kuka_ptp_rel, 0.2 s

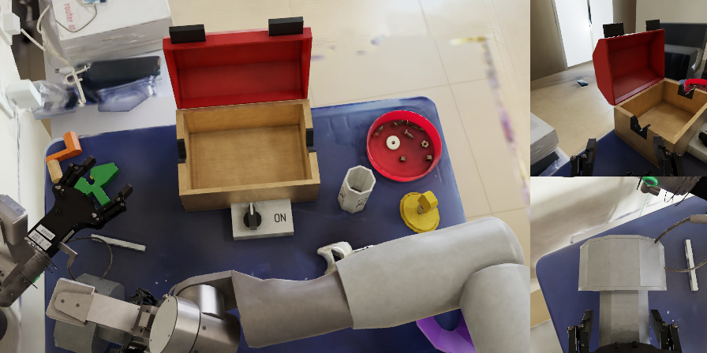R joints 66 4 -98 -96 98 46 -40, 296 197 81, 20 47 -86, 92 -40 -1, 69. L joints 2 23 -4 -88 -18 1 -49, 507 202 144, 70 -70 -10, -71 -71 0, 67. Camera 153 12 988, 36 -5 -93, -14 -99 0

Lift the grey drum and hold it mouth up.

R: PTP_REL {A1 -0.17, A2 -0.42, A3 -0.31, A4 0.88, A5 -0.60, A6 -0.23, A7 0.63}
R: GRIP(66.9)
L: GRIP(67.6)
